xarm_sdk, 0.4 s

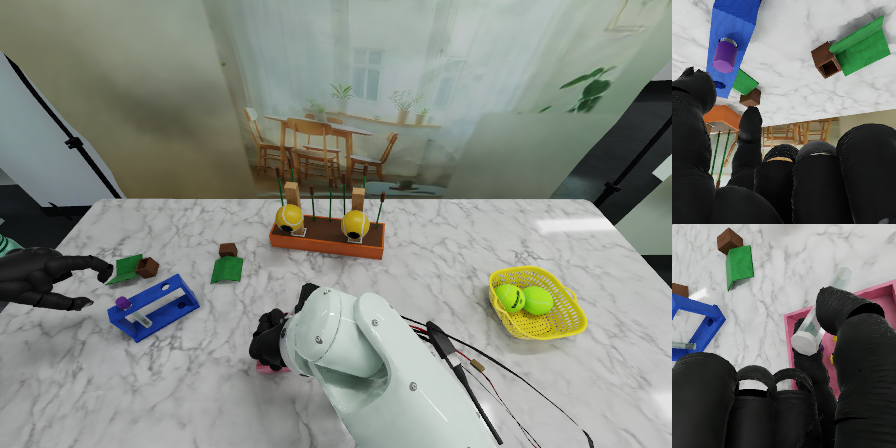R 396 68 114, 74 -15 -66, 26 -83 49, 11, tips 11 -130 195, 5 -153 185, -10 -130 105, 7 -131 92, 23 -123 99. L 420 427 157, 1 -48 -88, 100 1 0, 35, tips -29 123 207, -33 171 192, -21 130 100, -12 126 85, 11 123 92. Camera 170 -11 611, 68 0 -74, 0 -100 0
right.set_servo_cartesian([396.2, 68.1, 114.2, 143.3, -35.2, 40.5])
right.set_gripper_position(102)
right.move_thumb(10.7, -130.1, 195.0)
right.move_index(4.7, -152.9, 185.4)
right.move_middle(-9.5, -130.2, 105.4)
right.move_ring(6.8, -130.9, 92.2)
right.move_little(23.3, -123.1, 99.0)
left.set_servo_cartesian([420.3, 426.9, 157.1, 179.9, 28.5, 90.5])
left.set_gripper_position(313)
left.move_thumb(-29.2, 122.6, 206.8)
left.move_index(-33.0, 170.6, 191.5)
left.move_middle(-20.7, 129.6, 100.0)
left.move_ring(-11.7, 125.6, 85.5)
left.move_little(10.8, 122.6, 92.0)

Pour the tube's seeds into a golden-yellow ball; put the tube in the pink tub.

right.set_servo_cartesian([384.2, 61.5, 90.8, 149.0, -35.9, 34.5])
right.set_gripper_position(0)
right.move_thumb(10.4, -130.6, 194.9)
right.move_index(4.6, -153.1, 185.5)
left.set_servo_cartesian([421.1, 425.3, 157.0, 179.8, 28.5, 90.4])
left.set_gripper_position(321)
left.move_thumb(-28.9, 122.8, 206.8)
left.move_index(-32.7, 170.2, 191.4)
left.move_little(10.8, 122.7, 91.9)
